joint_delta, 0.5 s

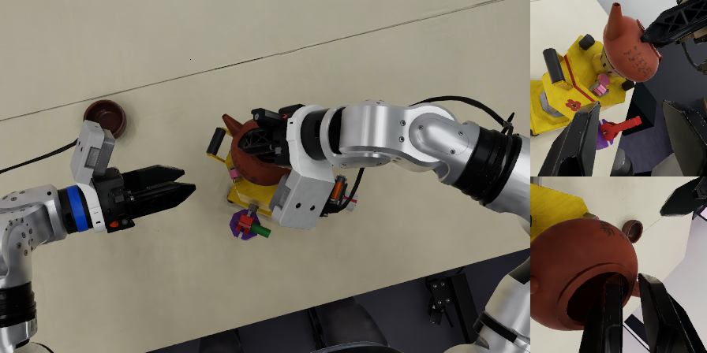R joints -109 -61 84 -3 11 -19 46, 307 12 228, 26 62 -74, 17 73 67, 12. L joints -62 69 -31 16 -85 68 -59, 287 99 212, 10 -96 -26, -60 -27 75, 44. Camera 139 34 833, 21 -5 -98, -22 -97 0

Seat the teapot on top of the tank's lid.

R501501506499494502500499 L500500500500500500500499
